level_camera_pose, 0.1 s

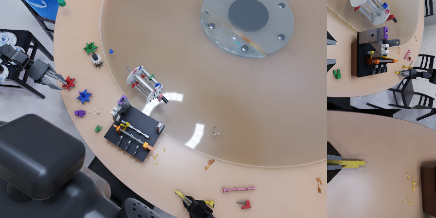R 105 984 -118, -50 77 40, 62 0 78, 8. L -429 771 352, 75 53 -39, -49 5 -87, 22. Camera 1010, 0 95 30, 100 0 0
R526746220450577540562500578008 L393693338575553461451505413022

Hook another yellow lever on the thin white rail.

R526745221450577540562500578000
